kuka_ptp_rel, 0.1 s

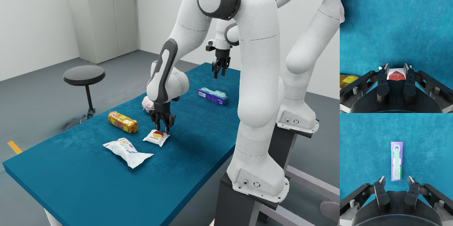R joints 4 -18 2 -159 1 141 -33, 377 -218 166, 1 0 -100, -13 -99 0, 60. L joints 8 13 -10 -150 10 162 29, 427 228 32, -1 2 -100, -99 -10 1, 39. Camera -198 980 712, 52 -68 -52, -79 -61 0

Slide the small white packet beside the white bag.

R: GRIP(60.1)
L: PTP_REL {A1 0.16, A2 -0.07, A3 0.26, A4 -0.05, A5 0.03, A6 -0.06, A7 0.36}
L: GRIP(40.0)
